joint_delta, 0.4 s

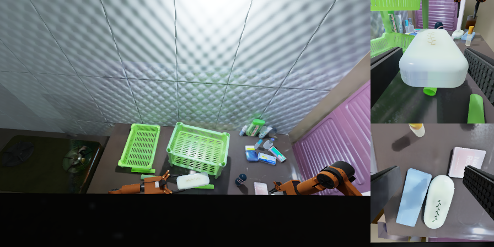R joints 98 -43 -111 -107 49 93 -63, 205 -420 120, -1 5 -100, 100 -1 -1, 71. L joints -83 -75 145 -62 37 -41 -28, 291 8 113, 18 -97 -16, -98 -19 0, 68. Torso joints 197. Base. Camera 57 0 944, 59 0 -81, 1 -100 0

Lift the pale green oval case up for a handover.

R466549524556529434465502 L501499497500505499499493 B500500500
